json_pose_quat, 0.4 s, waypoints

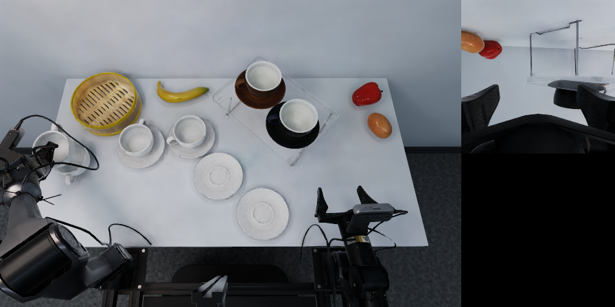R 180 -291 144, 95 2 -31, -4 100 -4, 99. L 261 521 136, 39 39 -83, -87 46 -19, 8. Camera -6 -1 881, 37 0 -93, 0 -100 0
{"right": {"position": [0.180, -0.291, 0.144], "rotation": [0.587, -0.025, 0.810, -0.004], "gripper": 0.099}, "left": {"position": [0.261, 0.521, 0.136], "rotation": [0.282, -0.517, 0.806, 0.060], "gripper": 0.008}}

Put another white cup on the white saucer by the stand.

{"right": {"position": [0.180, -0.292, 0.144], "rotation": [0.587, -0.026, 0.809, -0.005], "gripper": 0.100}, "left": {"position": [0.271, 0.395, 0.137], "rotation": [0.273, -0.313, 0.909, 0.037], "gripper": 0.000}}
